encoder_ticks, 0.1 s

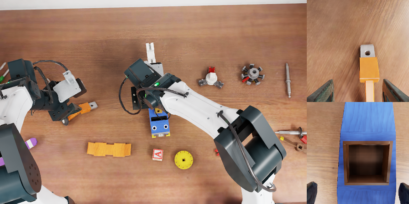R joints 40 116 82 -38 12 34, 361 15 68, 36 4 -93, 8 -100 -2, 86. L joints 16 102 63 -41 30 75, 350 264 71, 27 -44 -86, -87 -49 -3, 52. Camera 24 20 904, 36 0 -93, -3 -100 -1
2508,3365,2978,1615,2187,2439,86,2234,3214,2761,1586,2385,2906,52

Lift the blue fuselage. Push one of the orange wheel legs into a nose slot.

2500,3376,2957,1628,2181,2426,85,2216,3233,2725,1624,2377,2873,51
